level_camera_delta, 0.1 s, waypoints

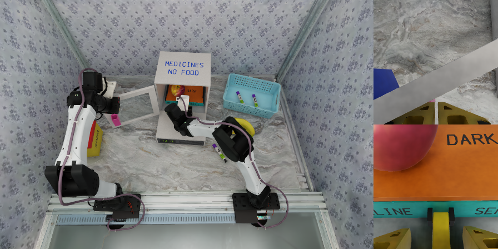R -19 888 620, 6 47 88, 100 1 -7, 38. L -311 720 507, 5 86 50, 100 0 -9, 0. Camera 978, 0 86 50, 100 0 0

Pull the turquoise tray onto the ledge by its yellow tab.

R500500500499500500462 L500500500500501500500
